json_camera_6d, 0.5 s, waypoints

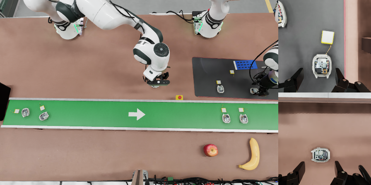R 106 -76 1064, 1 33 94, -100 3 1, 64. L 754 -21 1083, 0 34 94, -10 94 -34, 67. Camera 1055, -2 -33 -94
{"right": {"position": [0.106, -0.076, 1.064], "rotation": [0.021, 0.944, -0.329, -1.000, 0.025, 0.007], "gripper": 0.064}, "left": {"position": [0.754, -0.021, 1.083], "rotation": [0.995, 0.094, -0.037, -0.101, 0.936, -0.337], "gripper": 0.067}}

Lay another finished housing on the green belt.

{"right": {"position": [0.106, -0.076, 1.064], "rotation": [0.021, 0.944, -0.330, -1.000, 0.024, 0.006], "gripper": 0.065}, "left": {"position": [0.762, -0.012, 1.093], "rotation": [0.995, 0.089, -0.046, -0.099, 0.938, -0.333], "gripper": 0.067}}
